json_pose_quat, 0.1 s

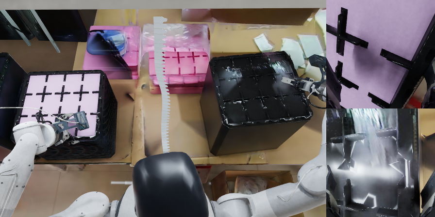R 523 -541 339, 68 33 -66, 7 -92 -39, 114. L 328 374 298, 46 -20 -86, -87 -31 -39, 111. Camera -5 -4 1216, 42 1 -91, 0 -100 -1
{"right": {"position": [0.523, -0.541, 0.339], "rotation": [0.198, -0.910, 0.040, -0.363], "gripper": 0.114}, "left": {"position": [0.328, 0.374, 0.298], "rotation": [0.063, -0.769, 0.583, -0.253], "gripper": 0.111}}

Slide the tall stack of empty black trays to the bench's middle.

{"right": {"position": [0.523, -0.524, 0.339], "rotation": [0.211, -0.911, 0.028, -0.354], "gripper": 0.108}, "left": {"position": [0.320, 0.376, 0.304], "rotation": [0.068, -0.771, 0.578, -0.257], "gripper": 0.108}}
